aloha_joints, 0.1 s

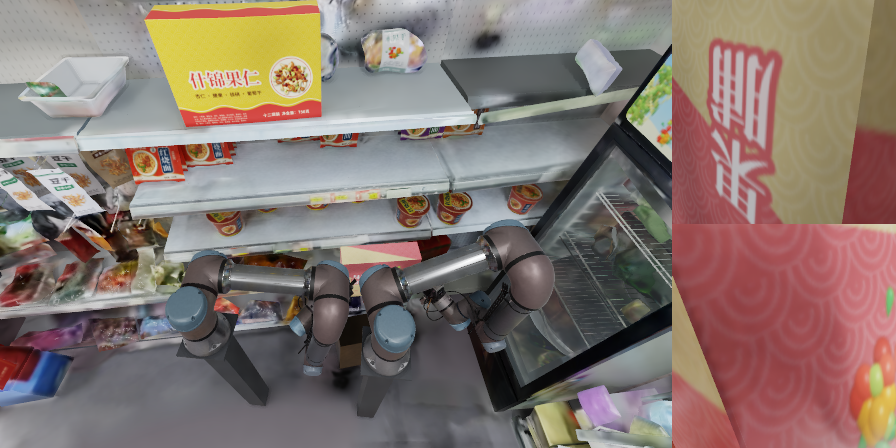R joints 17 -20 108 -54 -36 -193, 399 -419 -315, 63 70 34, -78 58 25, 88. L joints 4 6 96 -307 -46 17, 344 -155 -326, 72 -61 32, 65 76 -4, 88. Camera -369 -174 851, 64 6 -77, 10 -100 0
[0.061, 0.097, 1.668, -5.353, -0.811, 0.291, 1.00, 0.294, -0.349, 1.889, -0.944, -0.632, -3.362, 1.00]

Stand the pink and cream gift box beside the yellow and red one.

[0.072, -0.074, 1.793, -5.289, -0.869, 0.254, 1.00, 0.225, -0.516, 1.986, -0.868, -0.662, -3.351, 0.99]
